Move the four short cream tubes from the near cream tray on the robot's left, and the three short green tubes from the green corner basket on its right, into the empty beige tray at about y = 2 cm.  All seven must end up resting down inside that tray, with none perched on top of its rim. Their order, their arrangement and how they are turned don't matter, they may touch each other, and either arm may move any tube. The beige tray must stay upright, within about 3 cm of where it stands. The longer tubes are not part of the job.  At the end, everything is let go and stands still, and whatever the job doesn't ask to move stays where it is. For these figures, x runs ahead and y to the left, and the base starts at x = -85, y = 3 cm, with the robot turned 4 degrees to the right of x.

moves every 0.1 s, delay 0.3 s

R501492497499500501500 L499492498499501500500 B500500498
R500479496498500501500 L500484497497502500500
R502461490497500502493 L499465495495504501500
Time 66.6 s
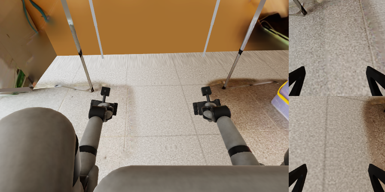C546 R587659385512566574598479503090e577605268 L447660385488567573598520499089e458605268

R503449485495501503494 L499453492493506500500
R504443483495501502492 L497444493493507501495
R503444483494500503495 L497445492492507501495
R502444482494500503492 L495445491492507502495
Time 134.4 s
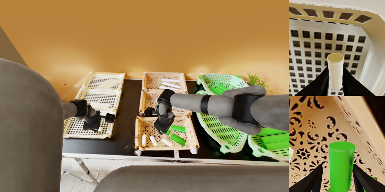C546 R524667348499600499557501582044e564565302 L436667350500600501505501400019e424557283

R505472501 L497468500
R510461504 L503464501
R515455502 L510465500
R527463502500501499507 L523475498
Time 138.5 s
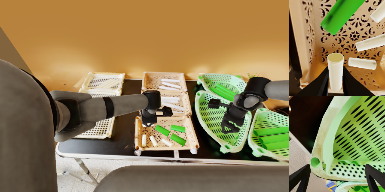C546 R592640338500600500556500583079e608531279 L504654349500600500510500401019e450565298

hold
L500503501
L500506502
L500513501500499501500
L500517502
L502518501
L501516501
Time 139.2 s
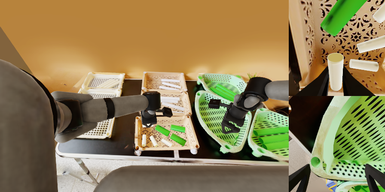C546 R592640338499600500556500583079e608531279 L504657350499600501510501401019e452567298

L501513501
L501511501
L502507501
L501504501
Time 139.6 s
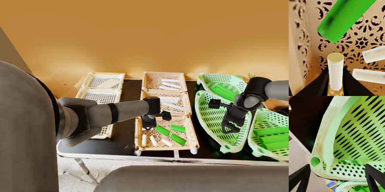C546 R592640338499600500556500583079e608531279 L504664350498600500511501401019e454570297

L501501502500500499514
L500499502500500499514
L500498502500499500510
L500498501
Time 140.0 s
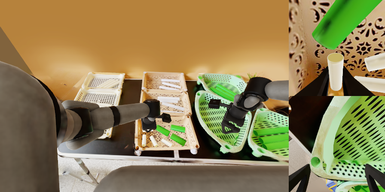C546 R592640338499600500556500583079e608531279 L504667349499600500510500401020e456572297

L500498501
L499498501
L499498501
hold
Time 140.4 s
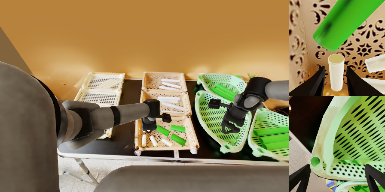C546 R592640338499600500556500583079e608531279 L504667350499600500510500401031e456572297

hold
L499494500
L500489500
L501478500
L499470499
L489464494500501500513
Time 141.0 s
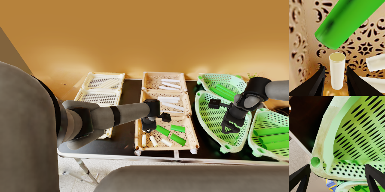C546 R592640338499600500556500583079e608531279 L504666350499600501511501401031e455571297

L479463488500501500513
L467473484499500502522
L463484482499500502516
L475493485498500501509
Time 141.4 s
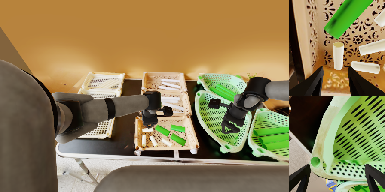C546 R592640338499600500556500583079e608531279 L504653350501600502511502401040e449566298

L475496484498500501516
L475495483499501500515
L479496486500501501509
L479498489499500501508
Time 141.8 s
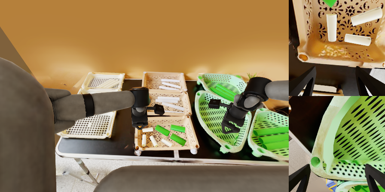C546 R592640338499600500556500583079e608531279 L492646345500600501511501401064e437558293

L484497488499501500508
L486497488500501499505
L488500491
L492500491
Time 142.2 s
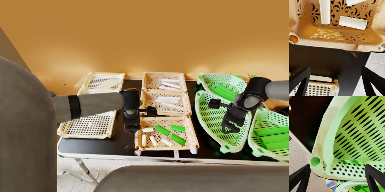C546 R592640338499600500556500583079e608531279 L484644341499600501511501401079e431555290

L495499492
L494499492
L494500492
L496500493
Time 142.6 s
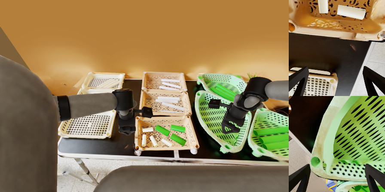C546 R592640338499600500556500583079e608531279 L480643339499600502512502401079e427553287

L496500493
L496500492
L497501492
L500501494
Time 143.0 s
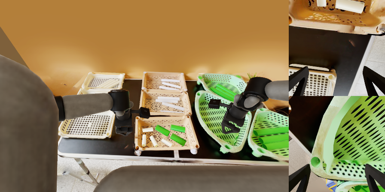C546 R592640338499600500556500583079e608531279 L477642338499600502512502401079e426552286

L502501495
L503501495
L503502494
L503502494
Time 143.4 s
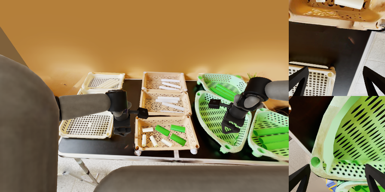C546 R592640338499600500556500583079e608531279 L476642338499600502512503401079e425551285

L501501497
hold
hold
hold
hold
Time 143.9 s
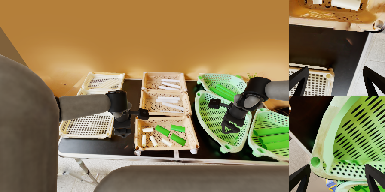C546 R592640338499600500556500583079e608531279 L476642337499600502511502401079e425551285

hold
hold
hold
hold
